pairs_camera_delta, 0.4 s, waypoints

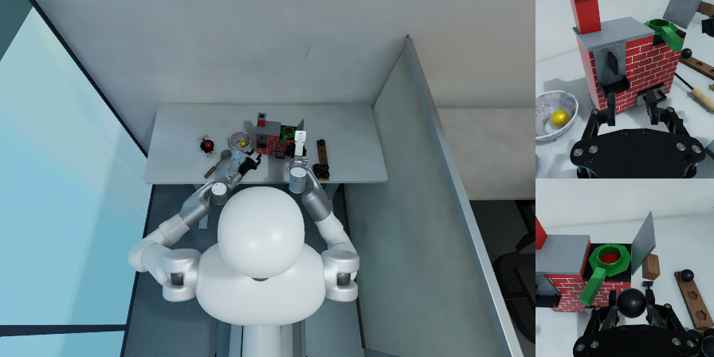R 121 -145 1242, 5 -61 79, 100 6 -2, 33. L -56 -107 1266, 54 -67 51, 83 50 -24, 33. Camera 1228, 1 -46 -89

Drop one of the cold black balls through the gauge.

R: position x=-28 y=-74 z=+16 rotation rx=-4.3 ry=+3.5 rz=+8.0 grip=-11 | L: position x=+0 y=+0 z=+0 rotation rx=+0.0 ry=-0.1 rz=+0.0 grip=+1
